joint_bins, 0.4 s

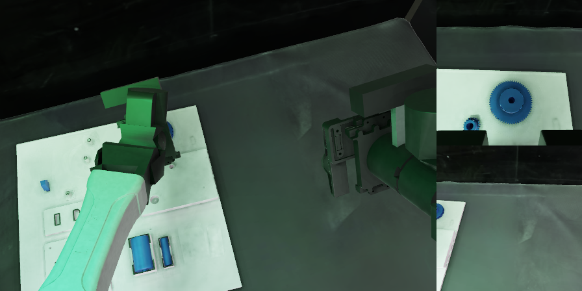R joints 1 72 71 -40 0 0, 340 -244 236, 76 1 -65, 2 -100 0, 73. L joints -26 133 112 -31 -11 -20, 519 16 62, 63 -9 -77, -6 -100 6, 9. Camera 182 -7 757, 41 -11 -91, -31 -95 -2

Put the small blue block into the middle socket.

128 128 128 128 128 128 253 148 105 98 133 154 132 0
